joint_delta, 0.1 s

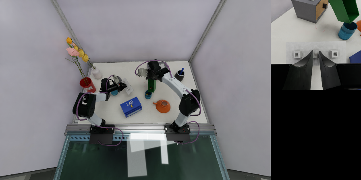R joints 30 99 89 -41 2 -58, 406 -111 199, 56 29 -78, -83 14 -54, 3. L joints -10 93 33 44 47 12, 359 120 126, 51 -84 -18, -85 -52 0, 16. Camera -170 0 962, 50 3 -87, 0 -100 -3

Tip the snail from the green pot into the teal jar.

R521461455574541478497 L500500500500500500484
